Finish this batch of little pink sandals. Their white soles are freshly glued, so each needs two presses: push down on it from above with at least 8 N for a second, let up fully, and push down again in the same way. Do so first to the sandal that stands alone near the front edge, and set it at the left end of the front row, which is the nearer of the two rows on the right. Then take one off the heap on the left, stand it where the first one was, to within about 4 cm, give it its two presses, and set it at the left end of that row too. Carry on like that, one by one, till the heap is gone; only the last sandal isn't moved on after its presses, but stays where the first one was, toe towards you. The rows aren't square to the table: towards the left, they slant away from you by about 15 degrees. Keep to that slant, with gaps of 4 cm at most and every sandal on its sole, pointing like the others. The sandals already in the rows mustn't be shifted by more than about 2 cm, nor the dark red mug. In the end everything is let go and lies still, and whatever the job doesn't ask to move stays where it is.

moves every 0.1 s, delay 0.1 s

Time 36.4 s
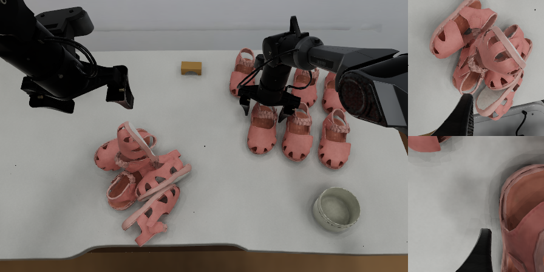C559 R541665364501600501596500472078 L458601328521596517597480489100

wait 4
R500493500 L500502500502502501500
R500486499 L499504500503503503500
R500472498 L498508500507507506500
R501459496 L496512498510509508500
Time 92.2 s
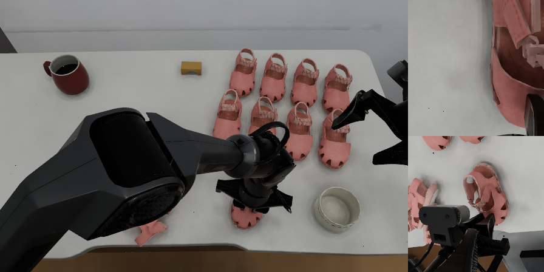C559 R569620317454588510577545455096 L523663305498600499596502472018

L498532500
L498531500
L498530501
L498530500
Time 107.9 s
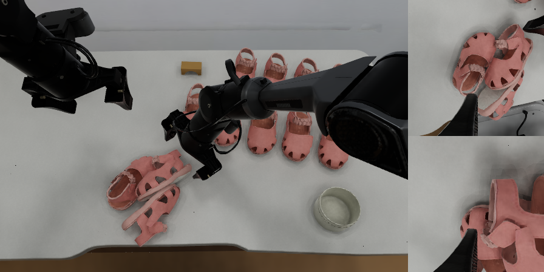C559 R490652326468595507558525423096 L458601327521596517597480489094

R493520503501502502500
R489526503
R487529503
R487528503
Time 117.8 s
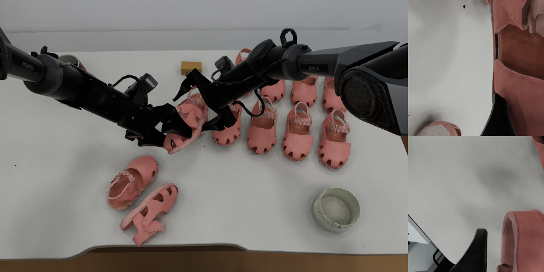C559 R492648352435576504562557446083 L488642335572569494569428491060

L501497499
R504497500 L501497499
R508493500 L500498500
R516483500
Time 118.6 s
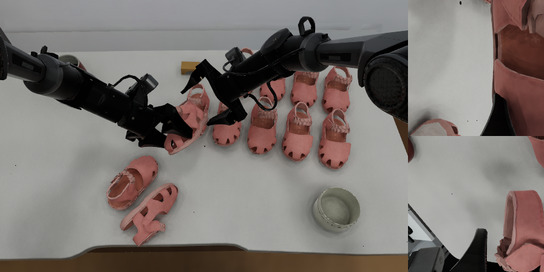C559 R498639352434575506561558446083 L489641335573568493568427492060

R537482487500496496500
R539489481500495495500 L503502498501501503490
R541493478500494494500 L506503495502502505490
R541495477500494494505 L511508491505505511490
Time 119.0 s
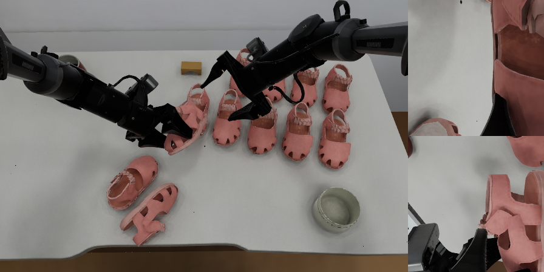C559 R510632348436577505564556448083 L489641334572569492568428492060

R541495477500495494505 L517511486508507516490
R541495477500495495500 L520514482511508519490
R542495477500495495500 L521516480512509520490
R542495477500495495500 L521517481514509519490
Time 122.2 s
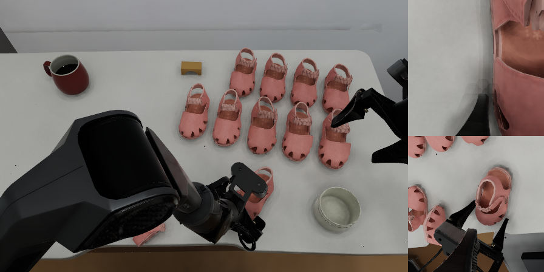C559 R568620318454588511577546456096 L521670306531590531570500428082

L504498503
L503498503
L502499502
hold
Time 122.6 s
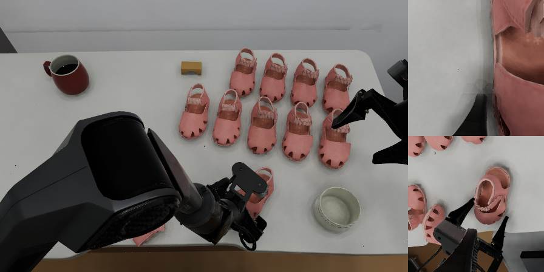C559 R568620317454588510577546456096 L522670307532589533570501428083

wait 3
L498496498
L497492497
L492483493
L488474490
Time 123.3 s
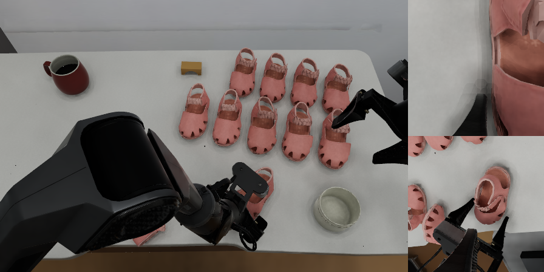C559 R569620317454588510577546456096 L522669306533589533570501428083

L487473490497500501500
L488475491493499501500
L492482493487499504486
L494488496482499506486
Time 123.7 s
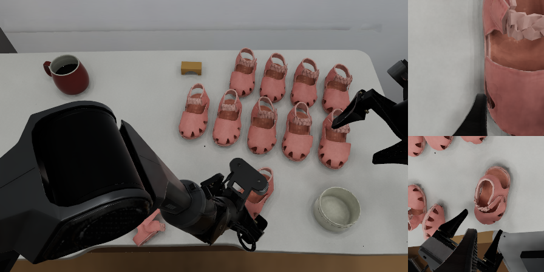C559 R569620317454588510577546456096 L520660304534589531570498428080

L499492497481501505471
L498492501486500507477
L497492503486500511490
L496491506488501516478
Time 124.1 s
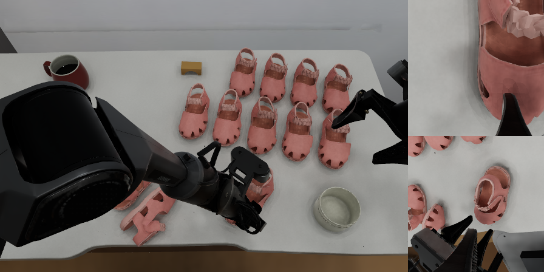C559 R568620317454588510577546456096 L521658303530594514570488430048

L494491508489502520478
L490495506491502522479
L490497505492502523489
L489498503495501519494
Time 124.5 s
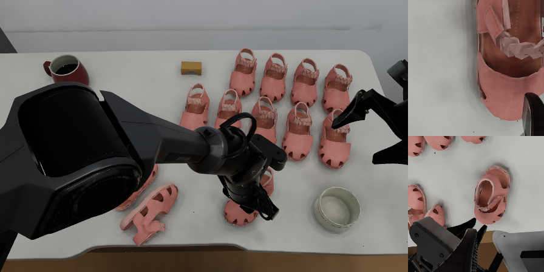C559 R568620317454588510577546456096 L522655306513599503569493428018

L489498502497500515500
L490499499498500510500
L492500497499500506500
L493500497499500504500
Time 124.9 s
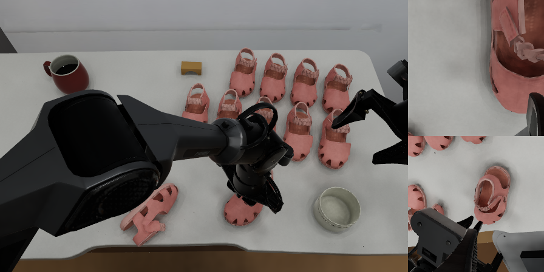C559 R568620317454588510577546456096 L521655307500600501569500428015

L494500498499500503500
L493500498499500503500
L495500498
L497500499
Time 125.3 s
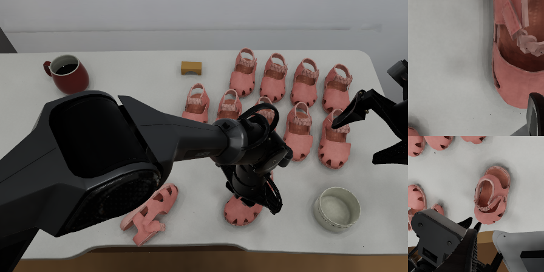C559 R568620317454588510577546456096 L520655307498600500569502428015

hold
hold
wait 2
L501511500
L502521500
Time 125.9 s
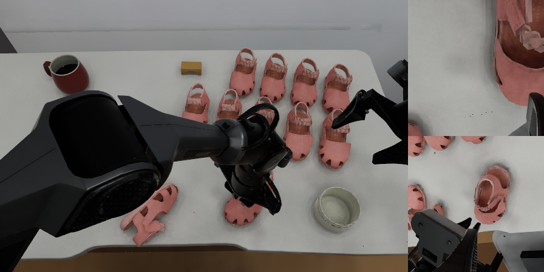C559 R568620317454588510577546456096 L519655307497600500569502428015

L502528500
L504527501
L506520503
L506516504501500497500
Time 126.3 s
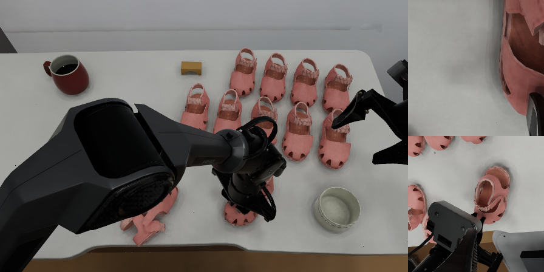C559 R568620317454588510577546456096 L518663305494600498569503428014

L506518503501500497500
L506519503501500497500
L506520503501500497500
L506522503501500497500
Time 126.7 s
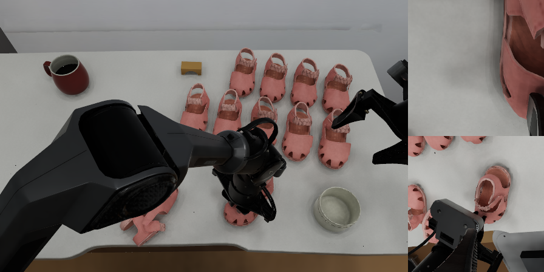C559 R568620317454588510577546456096 L518664306494600498569503428014

L506525503501500497500
L506527503501501497500
L506527504502501496500
L506527504502500496500
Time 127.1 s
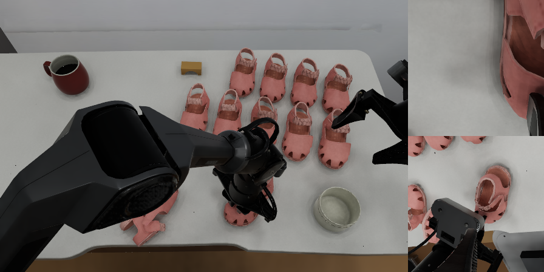C559 R568620317454588510577546456096 L518664306493600498569503428014

L506527503502500496500
L506527503502500496500
L506526503502500496500
L506526503502500496500
L506527503502500496500
L506526503502500496500
L506526503502500496500
L506527503502500496500
L506527503502500496500
L506526503502500496500
L506526503502500496500
L506527503502500496500
L506526503502500496500
L506513503502500496500
L506500503502500496500
L506489503501500496500
L505478503501500496500
L505482503501500496500
L503487502501500497500
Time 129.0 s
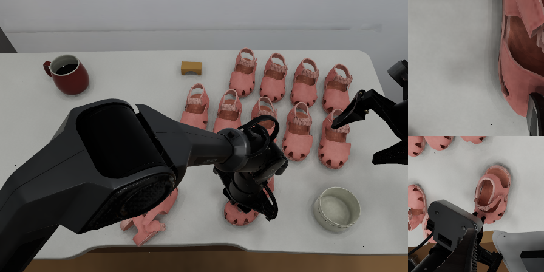C559 R569620317454588510577546456096 L519661306495600499569503428014

L501504501
L500516500
L500521500
L500518500
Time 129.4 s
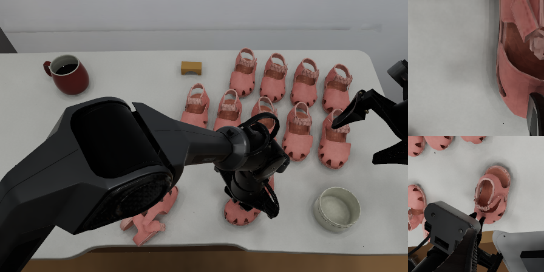C559 R569620317454588510577546456096 L519661306496600499569503428014

L501516501
L501518501
L500520501
L500521500
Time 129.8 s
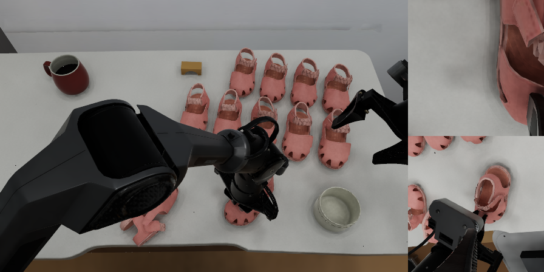C559 R569620317454588510577546456096 L520663306496600500569502428014

L500523500
L500525500
L500527501
L500526501
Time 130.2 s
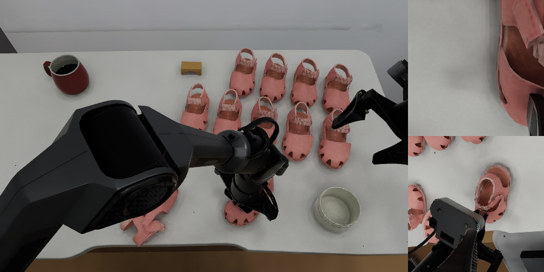C559 R569620317454588510577546456096 L520664307496600499569502428014

L500526500
L500525500
L500525501
L500525501
L500525500
L500525500
L500525501
L500525500
L500525500
L500525500
L500525500
L500525501
L500525501
L500525500
L500504500
L500483500
L499480500500500499509
L499478500500500499509
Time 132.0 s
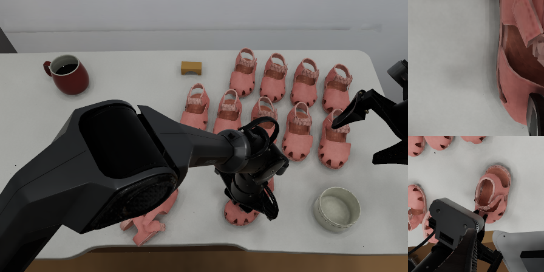C559 R569620317454588510577546456096 L520662307496600500569502428017

L502476502501500498524
L503475504502500497520
L508483509506500494529
L513490513509500491521
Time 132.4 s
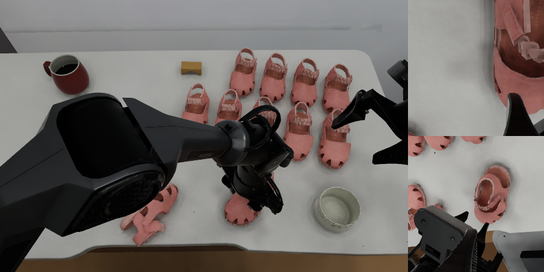C559 R569620317454588510577546456096 L521655308499600502569502428047

L516496516511499489529
L521498518512499487520
L520504517510500488518
L518509515508500490510
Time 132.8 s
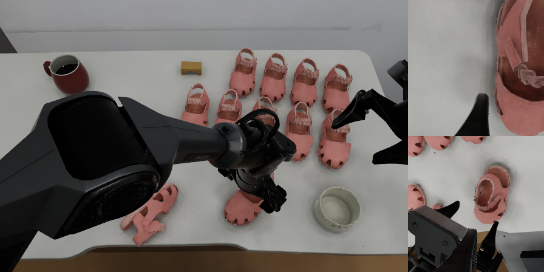C559 R569620317454588510577546456096 L525655312508599512570503429084

L514520511505500493505
L509531508502500497500
L508529507
L509522508
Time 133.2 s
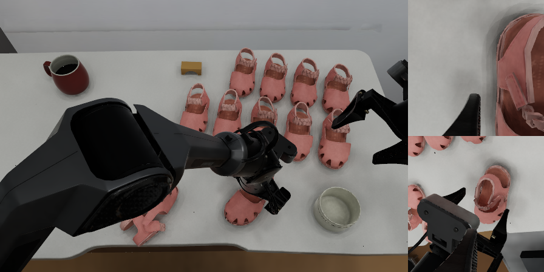C559 R569620317454588510577546456096 L528662315512598516570503429091

L509511508502500496500
L508504508502499496500
L506500507502499497460
L505499506501499497460
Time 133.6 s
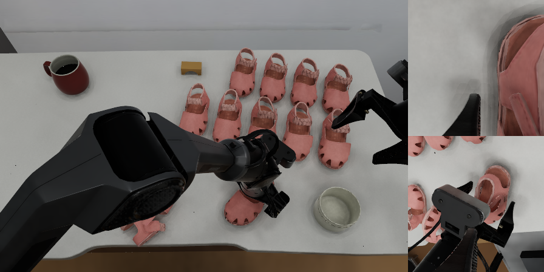C559 R569620317454588510577546456096 L529667316512598517570503429084

L505498505501500497460
L504499505501500497460
L504498505501500497460
L504498504501500498460
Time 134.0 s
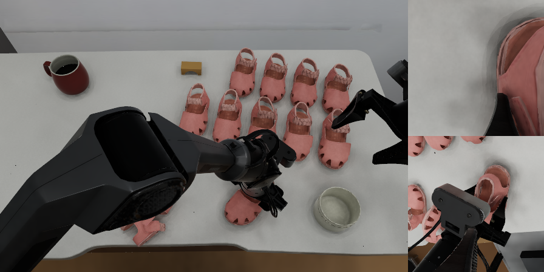C559 R569620317454588510577546456096 L530667316513598517570503429057

L503499502501500499460
L501494501
L501490501
L500478501
L499467501
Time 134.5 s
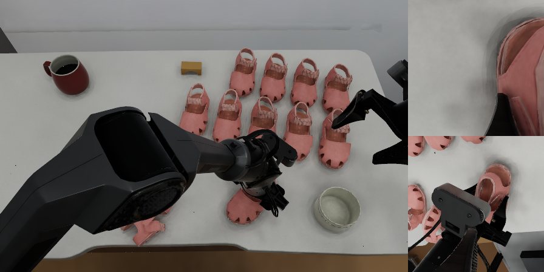C559 R569620317454588510577546456096 L531666317515597518570503429057

L498466500
L495471498
L494484496
L493493495498500502490
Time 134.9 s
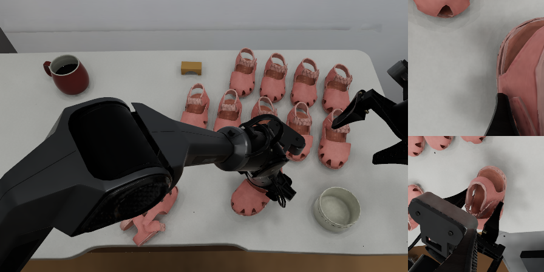C559 R569620317454588510577546456096 L532656318517597520570503429057

L493497496498500502490
L493498496
L495498497
L494498497
